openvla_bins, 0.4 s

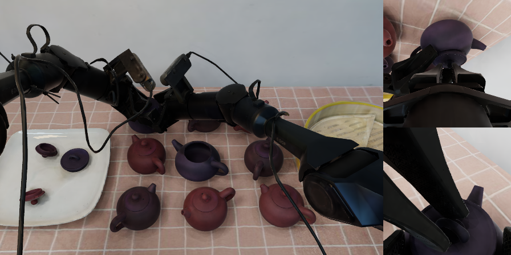R -95 -44 734, -80 0 60, 45 -66 60, 68. L -108 -57 714, 56 19 81, -48 -72 50, 15. Camera 554, -1 -69 -73

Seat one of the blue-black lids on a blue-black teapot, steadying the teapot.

127 117 120 132 123 132 177 101 128 97 128 124 131 82
